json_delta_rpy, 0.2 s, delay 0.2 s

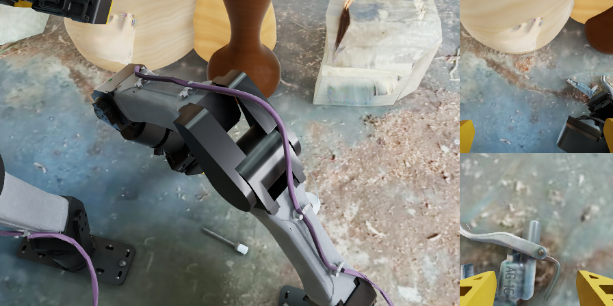R 247 72 33, 37 -44 -82, -75 -66 1, 55. L 283 271 302, 47 -1 -88, -3 -100 -1, 93. Camera -127 -81 708, 48 12 -87, 25 -97 0

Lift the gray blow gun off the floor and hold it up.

{"right": {"position": {"x": -0.4, "y": 0.0, "z": -0.3}, "rotation": {"roll": -0.2, "pitch": -0.1, "yaw": 0.0}, "grip": 0.56}}
